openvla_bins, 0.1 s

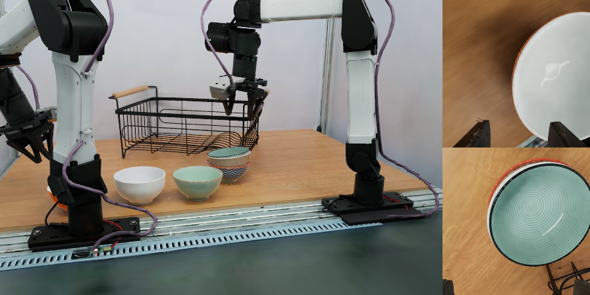R 47 -85 999, -8 95 31, -81 -24 54, 64. L -391 19 878, 31 87 39, 93 -18 -32, 33. Camera 371, 0 -96 -26

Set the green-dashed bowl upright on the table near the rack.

132 141 130 126 129 124 179 128 128 128 128 128 128 91
